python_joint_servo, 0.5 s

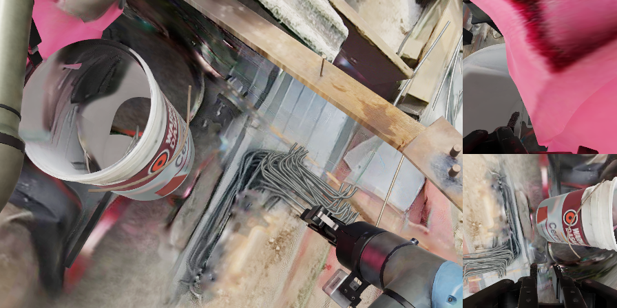R joints 73 -105 119 -106 -49 -11, 450 -24 387, 22 63 -74, 0 76 65, 21. L joints 123 -59 56 -64 -99 34, 450 613 370, -25 -34 -91, -7 94 -34, 63. Camera 189 -23 1242, 32 19 -93, 52 -85 0
right.servo_j([1.273, -1.838, 2.080, -1.858, -0.848, -0.189])
right.gripper.move(0.021)
left.servo_j([2.149, -1.032, 0.977, -1.114, -1.731, 0.598])
left.gripper.move(0.063)

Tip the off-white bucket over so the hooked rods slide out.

right.servo_j([1.308, -1.791, 2.090, -1.904, -0.808, -0.141])
right.gripper.move(0.020)
left.servo_j([2.185, -0.964, 0.936, -1.104, -1.748, 0.648])
left.gripper.move(0.062)
